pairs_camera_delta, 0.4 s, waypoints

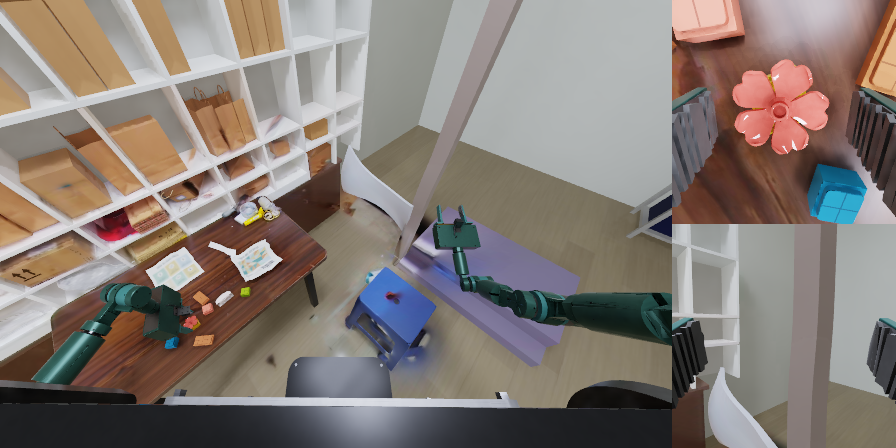R 463 -61 886, 0 -94 35, 100 0 -2, 80. L -544 358 801, 11 60 79, 37 72 -59, 61. Base. Camera 891, -1 -64 -77

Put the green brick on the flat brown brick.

R: rotation rx=-0.1 ry=+0.0 rz=+0.0 | L: position x=+19 y=-39 z=-29 rotation rx=+1.5 ry=+7.9 rz=-0.6 grip=-10 | base forward=+0 left=+0 turn_left=+0.0
